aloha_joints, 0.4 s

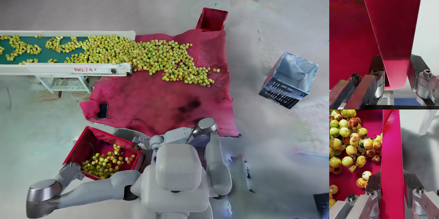R joints 13 86 -80 98 92 -24 27, 338 296 319, 20 66 -73, 96 -29 0, 23. L joints 34 29 59 -106 36 11 19, 163 750 331, 26 52 -81, -90 44 0, 23. Camera -103 44 1624, 51 0 -86, 0 -100 0
[0.598, 0.500, 1.037, -1.844, 0.635, 0.184, 0.327, 0.23, 0.232, 1.501, -1.393, 1.705, 1.599, -0.410, 0.467, 0.23]

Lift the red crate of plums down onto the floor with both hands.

[0.605, 0.458, 1.060, -1.822, 0.642, 0.215, 0.324, 0.00, 0.210, 1.515, -1.416, 1.686, 1.572, -0.398, 0.458, 0.00]
